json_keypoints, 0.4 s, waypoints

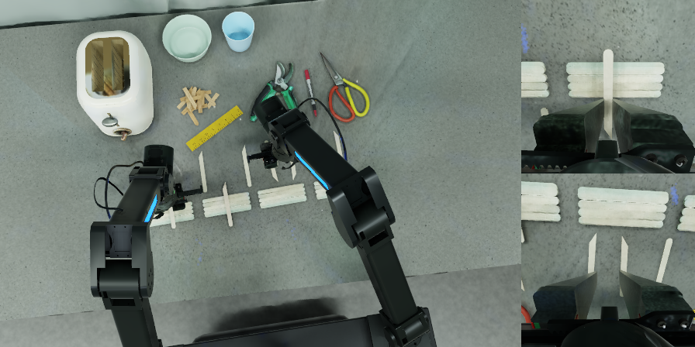R 419 -78 46, 0 1 -100, -8 100 1, 28. L 353 201 38, 0 0 -100, -3 100 0, 8. Camera 105 26 1317, 22 -4 -97, -15 -99 0
{"right": {"points": [418.8, -79.4, 166.2, 421.3, -102.0, 46.0, 417.5, -54.3, 46.5]}, "left": {"points": [353.3, 200.9, 157.6, 352.4, 215.1, 37.6, 353.2, 187.0, 37.6]}}

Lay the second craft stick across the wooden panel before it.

{"right": {"points": [429.2, -60.4, 163.8, 431.8, -84.2, 43.8, 427.9, -35.9, 43.9]}, "left": {"points": [340.9, 207.0, 156.6, 341.1, 217.0, 36.6, 341.6, 197.0, 36.6]}}
